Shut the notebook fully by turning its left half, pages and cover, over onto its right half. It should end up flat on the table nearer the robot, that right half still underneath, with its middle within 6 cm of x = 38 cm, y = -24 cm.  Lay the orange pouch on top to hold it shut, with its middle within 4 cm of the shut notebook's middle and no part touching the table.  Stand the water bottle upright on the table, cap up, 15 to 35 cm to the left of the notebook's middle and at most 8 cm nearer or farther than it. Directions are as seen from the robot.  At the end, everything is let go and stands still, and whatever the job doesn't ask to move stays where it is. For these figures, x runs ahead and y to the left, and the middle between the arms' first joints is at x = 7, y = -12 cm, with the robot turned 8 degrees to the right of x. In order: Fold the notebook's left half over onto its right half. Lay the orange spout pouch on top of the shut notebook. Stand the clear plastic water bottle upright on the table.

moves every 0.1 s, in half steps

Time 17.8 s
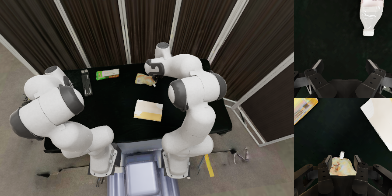C562 R525751426500600499423499436045e549629327 L378756374508599487434515574085e421621302

R473548555502518498500 L423516489504504519500
R473554557502520498500 L407516485504504521500
R480546548502514498500 L427514490504504517500
R483552546502514498500 L425514489504504517500
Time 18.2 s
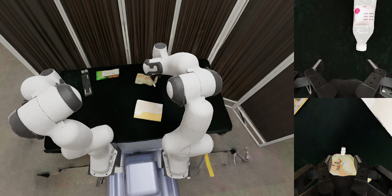C562 R522757431500600499418499443045e549632334 L367758370502599487433512574085e419622303

R483558546502514498500 L419514491504504519500
R483562544502514498500 L413514488504504519500
R483554538502510498500 L426512493504504517500
R486552535502508498500 L432510496502504514500
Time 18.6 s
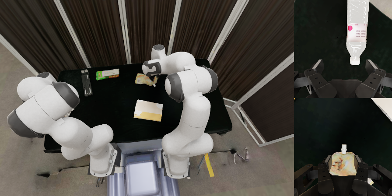C562 R520764435500600499415499448045e548636340 L357759366497599487433508574085e417622304

R488546533502506498500 L442508499502506514500
R490542531502506498500 L445508502502506514500
R493538527502506498500 L449508504505504513500
R493534525 L457506505505504511500
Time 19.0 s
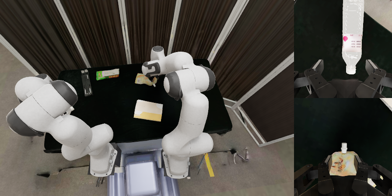C562 R520769437499600498413499450045e547639344 L351760364493599487433505574085e415623306

R493528523 L463506508503504510500
R494526521 L465504508503506510500
R494524521 L467504510503506510500
R494524521504504498500 L469504510505504511500
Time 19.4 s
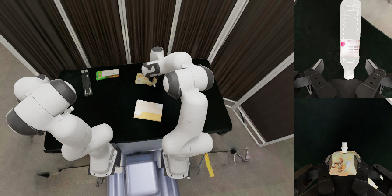C562 R519771438499600498413499451045e547641346 L347761363492599486433504574085e414623307

R494524521 L469504508505504511500
R494520519 L475502511503504508500
R496516518 L481502512503504508500
R496512516 L484500514503504508500
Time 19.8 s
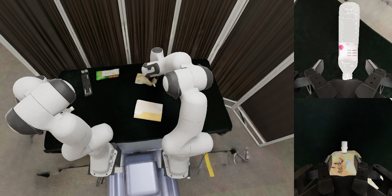C562 R519773438499600499412499452045e546642347 L345761362491599486433504574085e413623308

R496510516 L486500515503504508500
R496510516 L488500515503504506500
R496510514 L488500515505504507500
R497510512 L490500513503502506500
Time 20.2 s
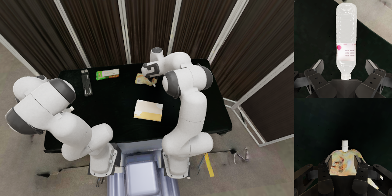C562 R519773439500600500412500452045e546642348 L344761363488599488434502575085e413623308

R497508508 L493500509
R499504506 L498500504
hold
hold
